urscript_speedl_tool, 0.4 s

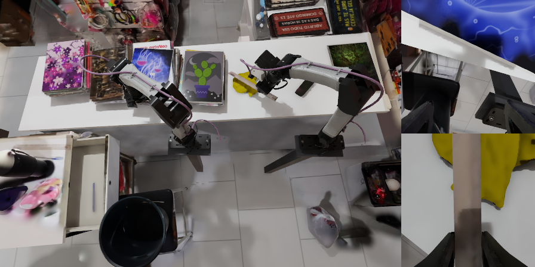R 240 954 491, -16 98 12, 66 1 75, 22. L -305 884 399, -1 100 -9, 94 4 34, 61. Camera 1048, -5 96 27, 100 5 0

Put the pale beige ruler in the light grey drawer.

speedl(in_tool([0.017, -0.079, -0.012, -0.07, 0.01, 0.21]), a=5) # right
rq_move(223) # right
speedl(in_tool([0.040, 0.110, -0.020, -0.05, 0.01, -0.08]), a=5) # left
rq_move(80) # left
